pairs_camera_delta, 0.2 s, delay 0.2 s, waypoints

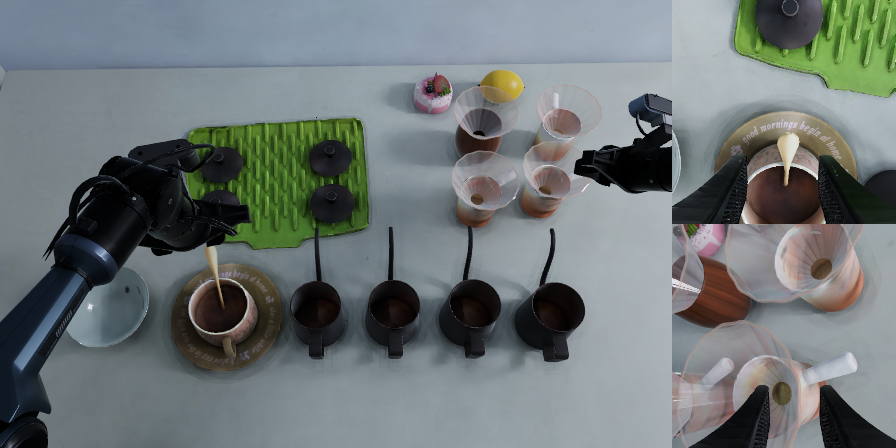R 378 -82 859, -38 -9 92, 91 16 39, 27. L -187 17 783, 0 23 97, 98 -18 4, 40. Camera 862, -4 -44 -90

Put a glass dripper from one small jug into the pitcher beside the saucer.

R: position x=-7 y=+4 z=+13 rotation rx=+0.1 ry=+0.9 rz=+0.3 grip=+2 | L: position x=+0 y=+0 z=+0 rotation rx=-0.1 ry=+0.2 rz=+0.1
